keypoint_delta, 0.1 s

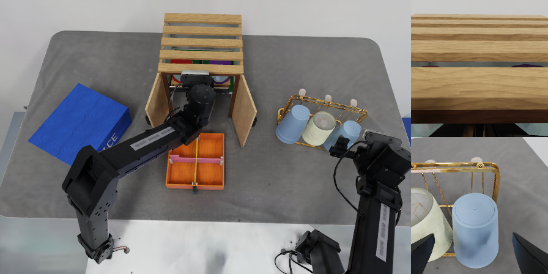R 439 693 290, 20 57 80, 97 2 -26, 77. L -11 637 494, 3 20 98, 100 -1 -2, 8. Camera 855, 1 92 40, 100 -1 0

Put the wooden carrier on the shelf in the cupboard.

R500500500504500499496500502 L501508504494501500510500500
